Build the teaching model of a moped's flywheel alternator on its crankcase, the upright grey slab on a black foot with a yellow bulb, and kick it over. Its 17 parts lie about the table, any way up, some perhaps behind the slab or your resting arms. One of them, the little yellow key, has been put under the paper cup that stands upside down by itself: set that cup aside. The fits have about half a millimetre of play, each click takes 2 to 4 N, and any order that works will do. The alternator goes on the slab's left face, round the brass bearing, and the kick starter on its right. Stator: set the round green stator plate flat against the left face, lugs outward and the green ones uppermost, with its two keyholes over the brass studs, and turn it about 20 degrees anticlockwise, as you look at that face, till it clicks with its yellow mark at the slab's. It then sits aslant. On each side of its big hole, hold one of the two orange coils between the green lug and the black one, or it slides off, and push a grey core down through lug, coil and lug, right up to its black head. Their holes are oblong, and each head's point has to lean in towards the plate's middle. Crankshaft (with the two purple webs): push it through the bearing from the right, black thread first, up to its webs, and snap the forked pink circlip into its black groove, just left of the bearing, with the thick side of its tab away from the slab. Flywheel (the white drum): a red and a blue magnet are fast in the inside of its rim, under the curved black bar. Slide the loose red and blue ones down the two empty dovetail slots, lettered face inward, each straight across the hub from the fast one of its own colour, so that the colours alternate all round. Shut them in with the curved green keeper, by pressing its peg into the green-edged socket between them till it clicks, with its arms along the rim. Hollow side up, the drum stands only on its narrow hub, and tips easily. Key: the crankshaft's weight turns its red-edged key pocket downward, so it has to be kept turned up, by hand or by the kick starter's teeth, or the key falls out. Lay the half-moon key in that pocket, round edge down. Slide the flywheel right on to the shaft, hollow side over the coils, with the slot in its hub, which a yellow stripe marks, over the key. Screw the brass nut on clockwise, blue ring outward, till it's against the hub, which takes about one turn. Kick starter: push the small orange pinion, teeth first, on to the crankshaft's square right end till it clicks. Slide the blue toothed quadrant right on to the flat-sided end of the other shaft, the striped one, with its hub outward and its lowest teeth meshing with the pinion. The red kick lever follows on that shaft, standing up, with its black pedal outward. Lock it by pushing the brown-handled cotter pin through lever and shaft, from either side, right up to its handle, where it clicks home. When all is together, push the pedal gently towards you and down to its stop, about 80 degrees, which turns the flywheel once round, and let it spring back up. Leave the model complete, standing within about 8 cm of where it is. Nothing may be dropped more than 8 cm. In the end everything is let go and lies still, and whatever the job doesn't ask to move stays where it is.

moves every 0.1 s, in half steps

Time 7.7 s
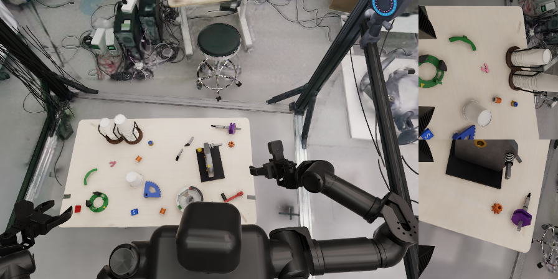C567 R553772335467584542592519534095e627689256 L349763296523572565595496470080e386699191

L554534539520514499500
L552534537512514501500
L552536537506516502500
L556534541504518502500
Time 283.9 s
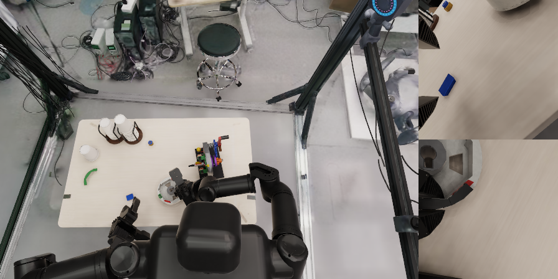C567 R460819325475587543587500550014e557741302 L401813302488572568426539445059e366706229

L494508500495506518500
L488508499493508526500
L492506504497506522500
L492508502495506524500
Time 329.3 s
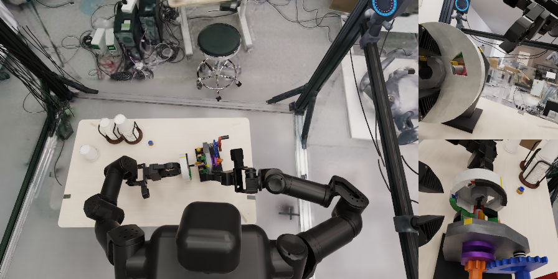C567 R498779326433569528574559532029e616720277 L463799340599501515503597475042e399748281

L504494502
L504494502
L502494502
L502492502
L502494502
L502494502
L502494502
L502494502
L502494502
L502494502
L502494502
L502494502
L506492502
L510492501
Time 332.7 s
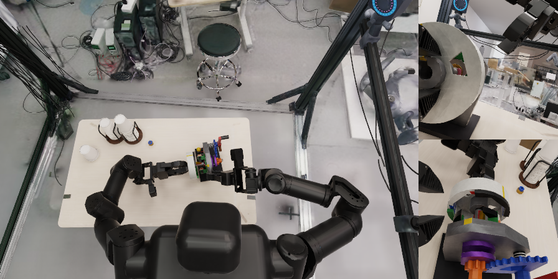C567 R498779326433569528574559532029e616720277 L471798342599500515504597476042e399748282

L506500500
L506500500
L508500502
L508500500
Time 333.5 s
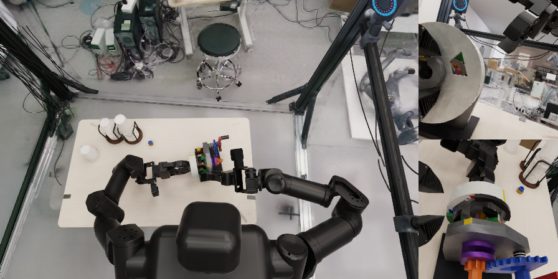C567 R498779326433569528574559532029e616720277 L474798342599500515504597475042e400748283

L504500500
L506500500
L508498500
L510498501
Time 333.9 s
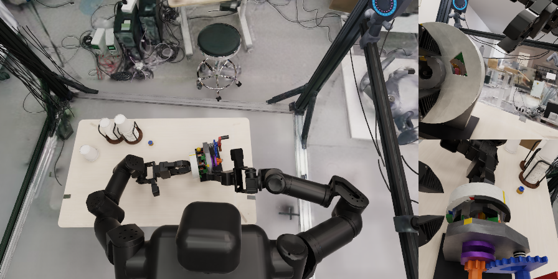C567 R498779326433569528574559532029e616720277 L475798342599500515504597476042e400748283

L512500501
L514500503
L510498501
L510498503
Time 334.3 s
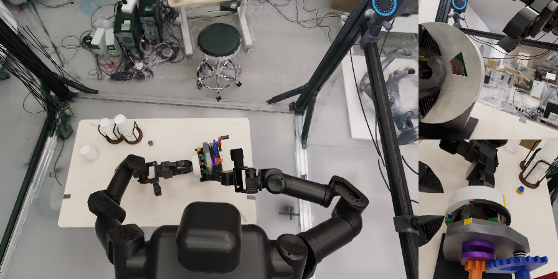C567 R498779326433569528574559532029e616720277 L477798342599500515504597476042e401748283

L512498503
L514500503
L514500503
L514500503
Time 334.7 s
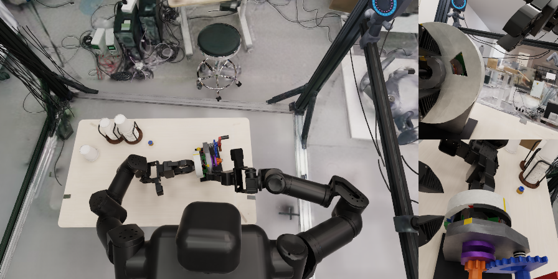C567 R498779326433569528574559532029e616720277 L480798343599500515504597476042e402749283

L514498503
L514498503
L514498503
L512498501
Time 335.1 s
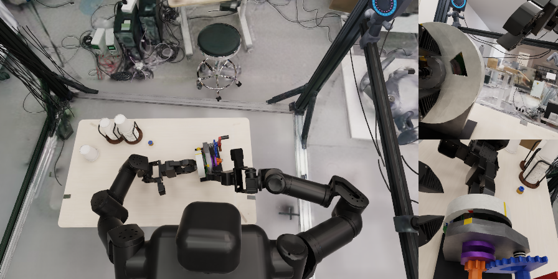C567 R498779326433569528574559532029e616720277 L482798343599500515503597476042e403749283

L508498500
L506498500
L506498500
L504498500
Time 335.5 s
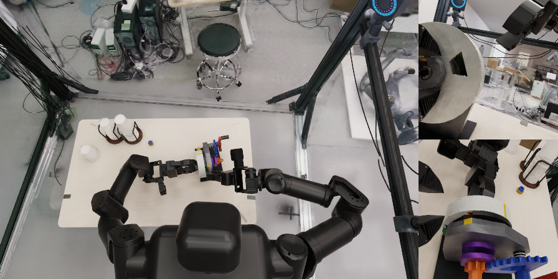C567 R498779326433569528574559532029e616720277 L483798343599500515503597476042e403750283

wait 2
L502498500500500498516
L502498500500500498516
L502500502500500498515
L500504500498500500507
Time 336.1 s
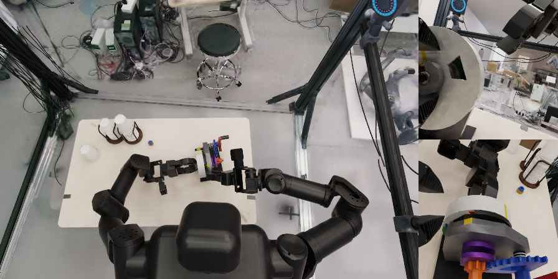C567 R498779326433569528574559532029e616720277 L483797344599498515506597476056e404750283

L498508498
L496508496
L496508496
L496508496
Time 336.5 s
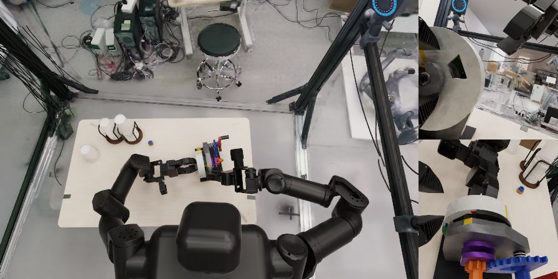C567 R498779326433569528574559532029e616720277 L484797344599498515506597475057e404750284

L482508493
L466508492
L452506491498498508500
L448504493495496512500
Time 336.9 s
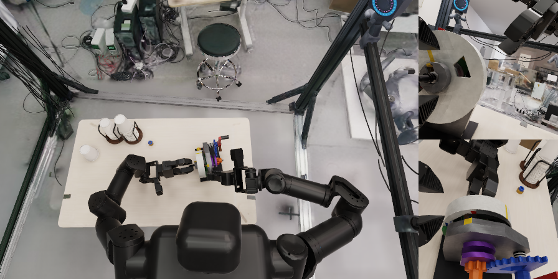C567 R498779326433569528574559532029e616720277 L477797343599501516504597474057e400748281

L452500493489490517493
L462498496485484523493
L464498496482482527494
L468498494482482529500
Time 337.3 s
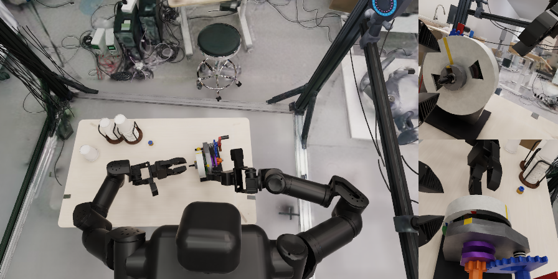C567 R498779326433569528574559532029e616720277 L469796344594519527491593464051e388745270

L470498496482482529500
L468500496482482527500
L468502500482482527500
L468504504480482529500
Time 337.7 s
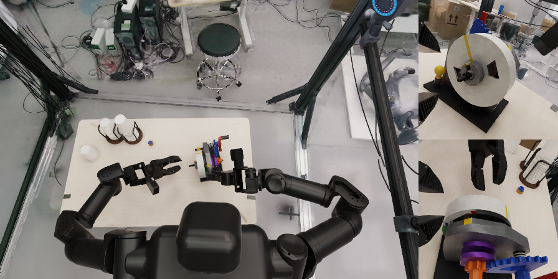C567 R498779326433569528574559532029e616720277 L462795346584542536480584450051e378737260

L468502508480484529500
L465502512482484529500
L463506518482482529500
L463506518482482529500
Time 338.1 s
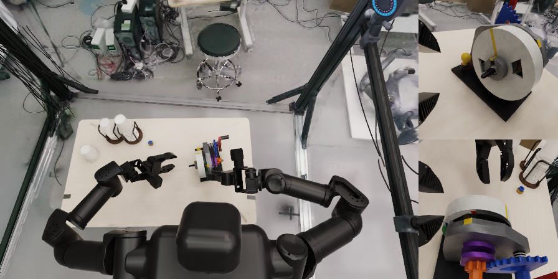C567 R498779326433569528574559532029e616720277 L454796349568563539471571435051e373730258

L463508522482482527500
L462506528484482527500
L460508532484480529500
L462508532484482529500
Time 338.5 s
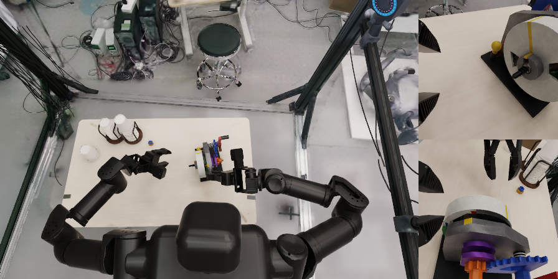C567 R498779326433569528574559532029e616720277 L446799355547580537468555423051e374729261

L464510534484482527500
L462512538482480527500
L462516542482480527500
L459516546484480527500
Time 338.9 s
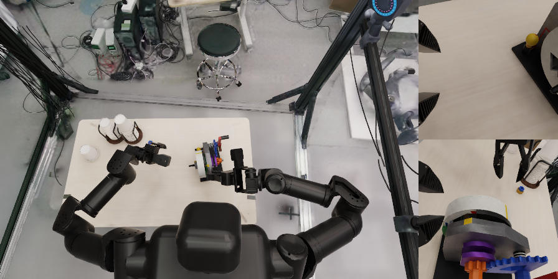C567 R498779326433569528574559532029e616720277 L438802362525592531470538412051e379735269

L457520546484480529500
L457522546482480529500
L457524548482480527500
L455524552482480527500
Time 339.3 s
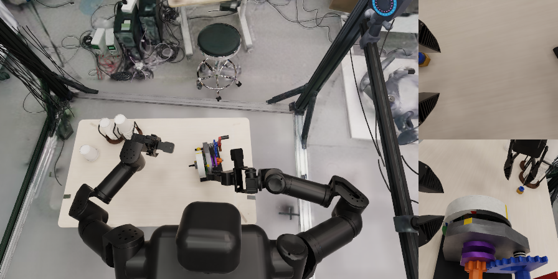C567 R498779326433569528574559532029e616720277 L429806371502598521477521405051e389738281

L457526550484482527500
L464522544487484523500
L468520532489486519500
L479510519493492512500
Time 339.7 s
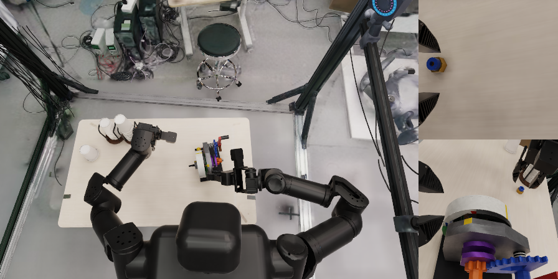C567 R498779326433569528574559532029e616720277 L423810378487598512484510402051e399738292

L483510513493494510500
L481510515493494510500
L483510515493494510500
L483508513495494510500
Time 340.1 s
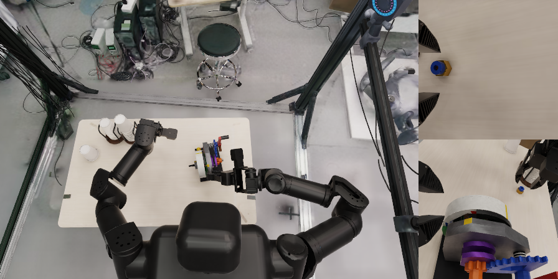C567 R498779326433569528574559532029e616720277 L421812381481598507488505401051e404738297

L485508511496494508500
L487508509496496508500
L485508509496496508500
L487508509496496508500
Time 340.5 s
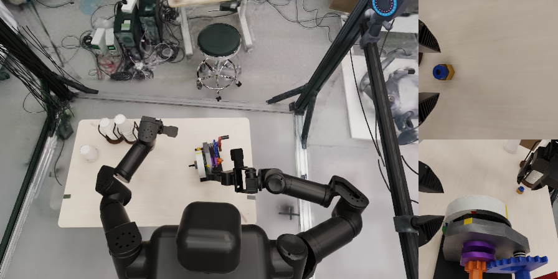C567 R498779326433569528574559532029e616720277 L419814383476597504490502400051e409737300

L488504505498496506500
L492502502
L494502500
L496502500
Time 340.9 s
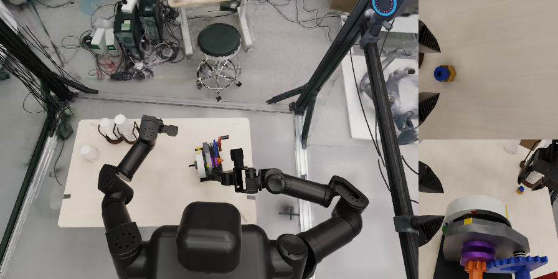C567 R498779326433569528574559532029e616720277 L419814384475597503491501400051e411736301

L496500500
L494500500
L494500500
L494500500
L494500500
L496500498
L496502498
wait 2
L496508500
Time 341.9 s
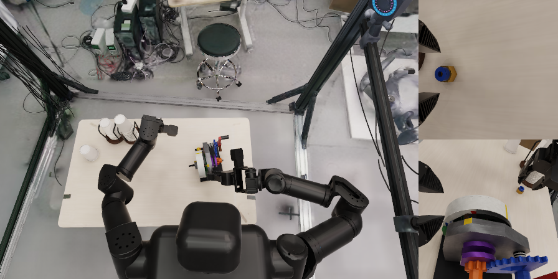C567 R498779326433569528574559532029e616720277 L418814384475597503492501400051e411736302

L494512498
L496516498
L496516498
L496518496
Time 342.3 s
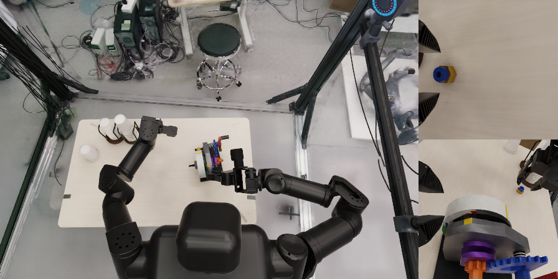C567 R498779326433569528574559532029e616720277 L417816384474597503492501400051e411737301

L496518496
L498518496
L498516498
L498516498
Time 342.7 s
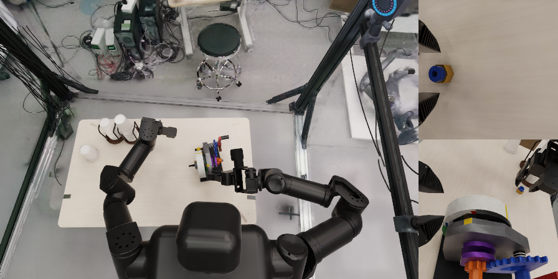C567 R498779326433569528574559532029e616720277 L416819384474597503492501400051e412737301

L496516498
L496518498
L498514498
L498514496
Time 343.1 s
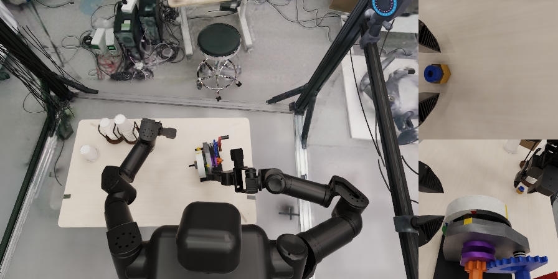C567 R498779326433569528574559532029e616720277 L415822384474597503492501400051e413738302

L498516498
L498512498
L500508498
L500508498
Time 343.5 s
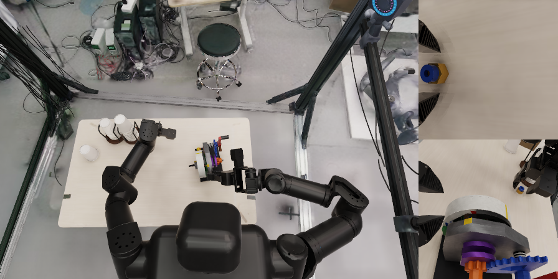C567 R498779326433569528574559532029e616720277 L415824384474597503492501400051e414738302

L500506498498500500460
L500504498498500500460
L500502500500500500460
L502500500500500500476
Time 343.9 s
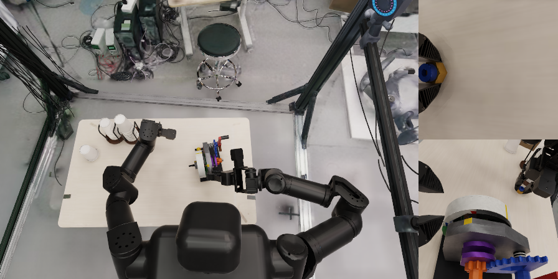C567 R498779326433569528574559532029e616720277 L415824384474597503492500400026e415738302

L502500500500500500475
L502500500500500500475
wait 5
L514484499
L526466499500498500490
L550466501500498500490
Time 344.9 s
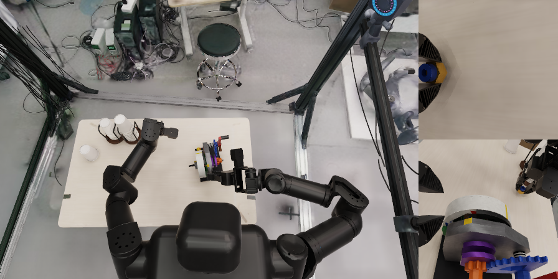C567 R498779326433569528574559532029e616720277 L418821383474597502493500400026e415738302

L564476501500496500490
L570484502502496498490
L558494501
L544502500500498500490
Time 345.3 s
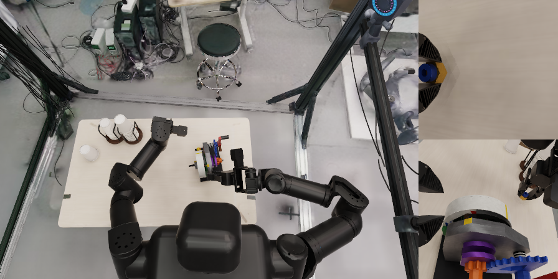C567 R498779326433569528574559532029e616720277 L431818383474597502496501400026e420739304

L538506498
L528504502500496500490
L520504501
L512502501
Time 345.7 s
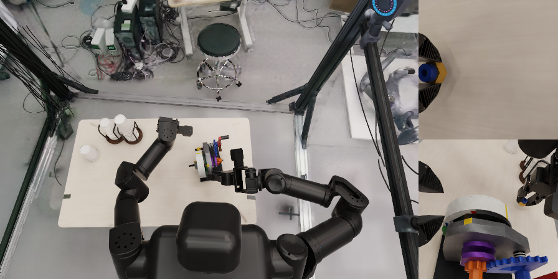C567 R498779326433569528574559532029e616720277 L436819383475597501497500400026e425739305

L506506502
L504510502
L506512500e508492506
L506514500e508492506
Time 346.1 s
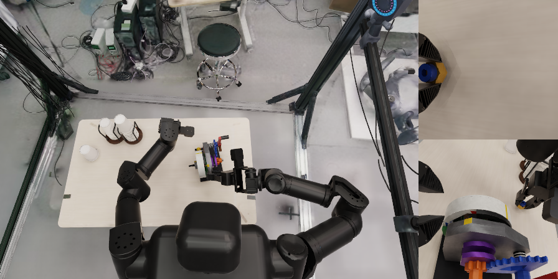C567 R498779326433569528574559532029e616720277 L438821383475597501498500400026e427739305

L500510502
L500506500
hold
hold
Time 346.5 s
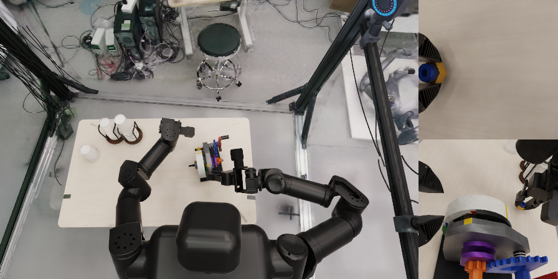C567 R498779326433569528574559532029e616720277 L438822383474597501497500400026e427739306

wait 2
L500504500
L500506500
L500506500500498502490
L500506500
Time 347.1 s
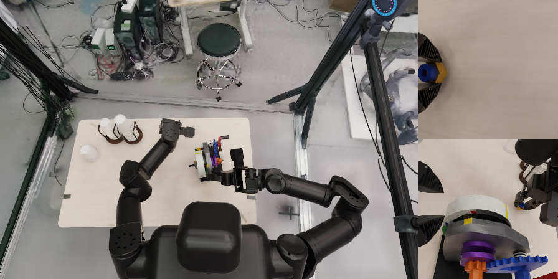C567 R498779326433569528574559532029e616720277 L438824383474597501498500400026e428739306

L500504502
L498504502
hold
hold
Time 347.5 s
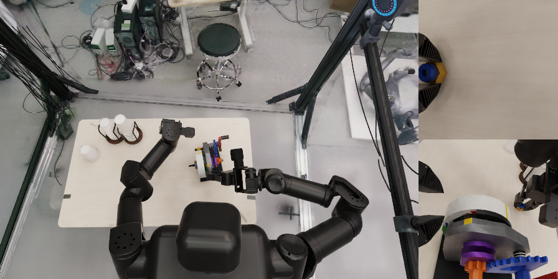C567 R498779326433569528574559532029e616720277 L438824383473596501499500400026e429739306

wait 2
L500498500498500500516
L500498500498500500516
L500498502500500500514
L500500500500500500507
